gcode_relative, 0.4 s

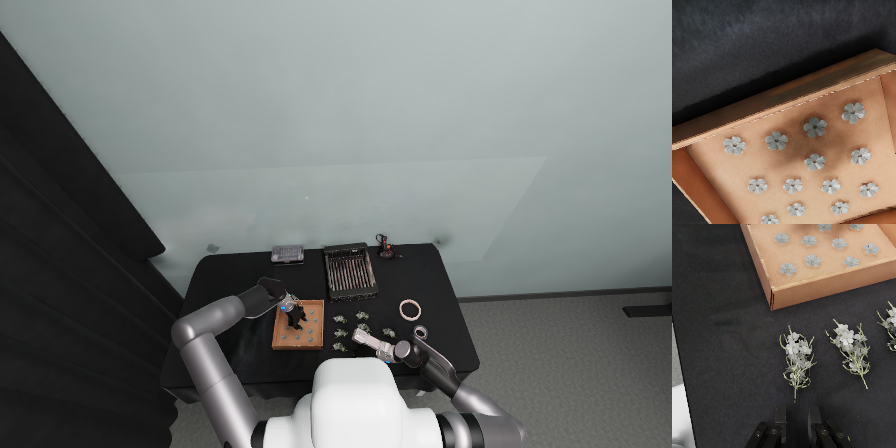R 318 -40 48, 29 69 -67, 92 -39 0, 17. L 429 168 76, -10 -24 -97, 93 -38 0, 31. Camera -63 29 1277, 65 -1 -76, -3 -100 -1

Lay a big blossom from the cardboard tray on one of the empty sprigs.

T1 G91 G1 X0.3 Y-0.1 Z0.2 A0.0 B0.0 C0.0 S16.3
T2 G91 G1 X-2.9 Y-5.2 Z-7.6 A0.0 B0.1 C-0.6 S30.4
